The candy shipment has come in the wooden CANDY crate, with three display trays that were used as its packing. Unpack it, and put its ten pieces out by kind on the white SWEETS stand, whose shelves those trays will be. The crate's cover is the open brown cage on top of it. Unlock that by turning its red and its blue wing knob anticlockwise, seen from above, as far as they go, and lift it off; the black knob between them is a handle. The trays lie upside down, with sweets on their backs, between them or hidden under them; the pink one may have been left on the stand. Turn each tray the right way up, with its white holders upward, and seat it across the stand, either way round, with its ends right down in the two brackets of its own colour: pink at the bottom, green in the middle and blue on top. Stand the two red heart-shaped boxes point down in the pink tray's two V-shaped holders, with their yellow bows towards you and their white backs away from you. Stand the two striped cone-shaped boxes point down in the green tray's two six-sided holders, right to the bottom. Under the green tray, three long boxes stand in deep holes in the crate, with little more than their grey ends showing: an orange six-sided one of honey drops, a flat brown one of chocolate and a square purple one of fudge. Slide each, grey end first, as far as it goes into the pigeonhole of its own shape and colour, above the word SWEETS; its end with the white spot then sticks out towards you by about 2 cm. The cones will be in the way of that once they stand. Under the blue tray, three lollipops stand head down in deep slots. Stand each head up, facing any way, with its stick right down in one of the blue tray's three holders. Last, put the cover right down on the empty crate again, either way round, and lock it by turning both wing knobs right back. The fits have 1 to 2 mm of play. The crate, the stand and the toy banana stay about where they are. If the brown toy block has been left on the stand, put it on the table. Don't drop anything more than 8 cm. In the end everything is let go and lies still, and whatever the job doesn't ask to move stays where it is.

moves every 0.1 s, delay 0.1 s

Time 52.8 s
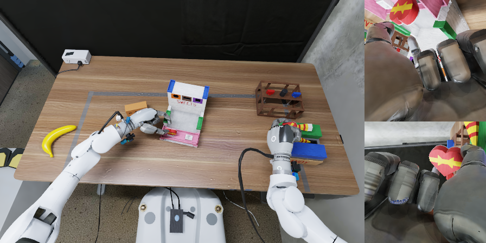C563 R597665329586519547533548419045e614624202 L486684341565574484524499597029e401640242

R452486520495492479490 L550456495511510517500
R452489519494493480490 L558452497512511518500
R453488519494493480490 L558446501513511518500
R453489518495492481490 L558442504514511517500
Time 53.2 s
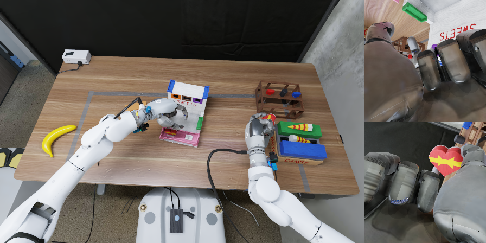C563 R579663335584499555553524419045e611629211 L505670339541591488538495592029e403636249

R454489517495492481490 L558438507514511517500
R454492516495493480490 L557435510514511517500
R454491517495493480490 L557432513515511517500
R454493516495492480490 L556441516516511518500
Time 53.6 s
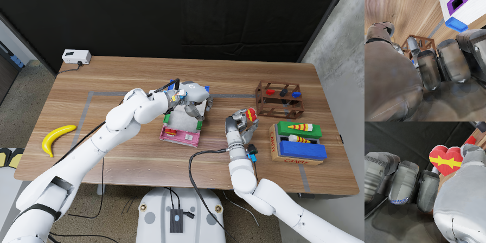C563 R562663341574481564565497424045e605635222 L525651340514599500553492584029e416628267

R454492516495492480490 L556452517516511519500
R458494514495493482490 L548480517513511518500
R463494513496493484490 L541502518512510515500
R479494508498496491490 L522516514507505509500
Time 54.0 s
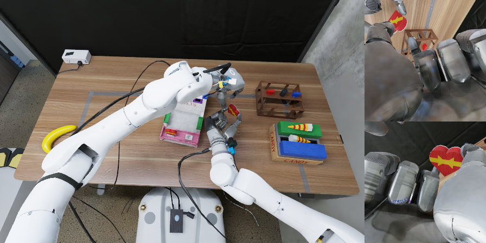C563 R546663346560469574568472432045e598639233 L543645346491598518567493574029e432616281

R492494504 L509518508503502503500
R499496502 L501511505
L499507501
L500502500
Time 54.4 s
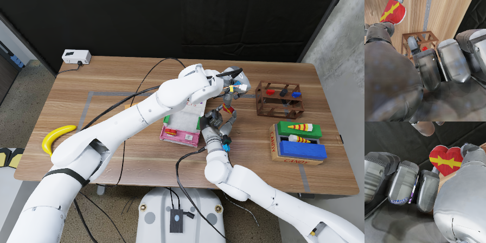C563 R544661347559468574568470433045e596640236 L545649348489597521568492573029e436613283

L500502500
L500502500
hold
hold
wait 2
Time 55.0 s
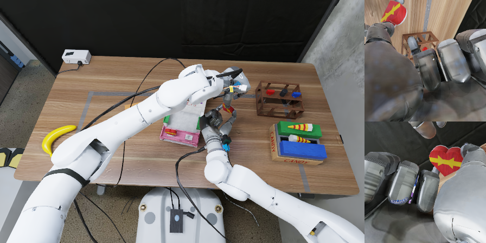C563 R544661347559468574568470433045e596640236 L545650348488597521568492573029e436614283

hold
L499508500499500499500
L498516500
L495523501499501499500
L494525503
L493520504
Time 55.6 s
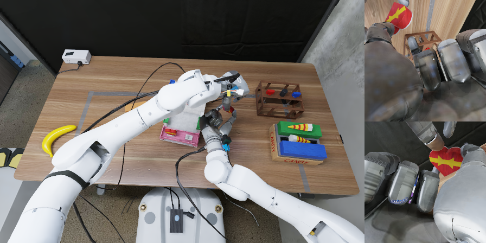C563 R544661347559468574568470433045e596640236 L545656348491597521569491571029e436616282

L495513503
L497506502499499500493
L497503502499499500493
L498501501500500500475
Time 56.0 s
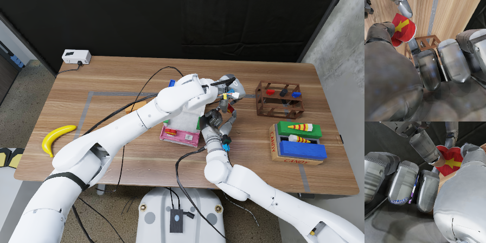C563 R544661347559468574568470433045e596640236 L544660349490597520569492572024e435617281

L499500500500500500477
L499500500500500500490
L499500500500500500490
L499500500500500500490
hold
R501500500500500500522
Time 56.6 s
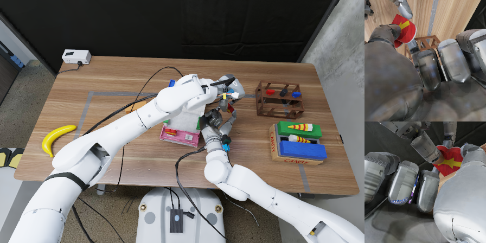C563 R544661347559468574568470433045e596640236 L544660349490597520569492572013e435617281

R501500500500500500522
R501501500500500500511
hold
R494504492
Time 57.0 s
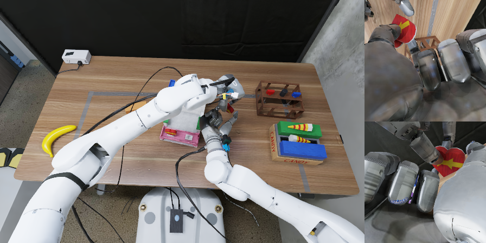C563 R544661347559468574568470433060e595640236 L544660349490597520569492572013e435617281

R488507484
R482511478
R482512478
R495508480497501503500
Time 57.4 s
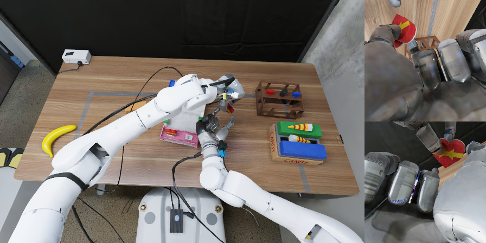C563 R539664341559467574568471433060e594642234 L544660349490597520569492572013e435617281

R507505482496502506500
R525501479494505511500
R537502474492507514500
R551500479493511516500 L494495497498497498491
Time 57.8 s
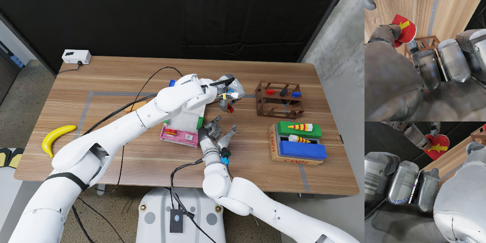C563 R546665332567483573568475431060e598641226 L544660349490597520569492572013e434618281

R559500485495514517500 L487490494497495496491
R565499496498516516500 L473486490495490493491
R566501503499516515500 L462486486492486490491
R567504507499516515495 L453500482490484488491
